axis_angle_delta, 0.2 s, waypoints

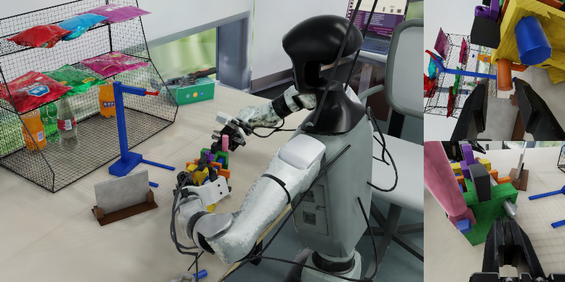R 314 -63 71, 15 92 -35, 99 -16 0, 3. L 293 87 90, 68 -72 -14, -27 -7 -96, 30. Camera -261 819 710, 48 -73 -49, -84 -55 0

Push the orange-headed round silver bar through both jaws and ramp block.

right position: 0.0 0.0 0.0; rotation: -0.40 -0.13 -0.91 0.1; gripper: 0.2
left position: -0.1 -0.1 -0.2; rotation: 0.25 -0.97 -0.08 12.1; gripper: 3.0
